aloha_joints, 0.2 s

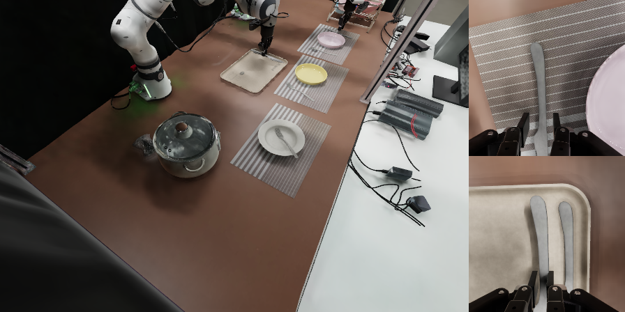R joints 27 49 38 -94 -37 130 -96, 351 60 42, 1 0 -100, 11 99 0, 14. L joints 18 42 -13 -94 12 134 16, 673 630 43, -1 -1 -100, -25 -97 1, 32. Camera 825 -1094 762, -28 47 -84, 86 52 0
[0.323, 0.731, -0.219, -1.649, 0.203, 2.343, 0.271, 0.36, 0.468, 0.859, 0.660, -1.635, -0.641, 2.264, -1.673, 0.16]

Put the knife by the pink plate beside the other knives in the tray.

[0.312, 0.752, -0.209, -1.648, 0.218, 2.371, 0.258, 0.36, 0.481, 0.883, 0.648, -1.615, -0.651, 2.270, -1.663, 0.00]
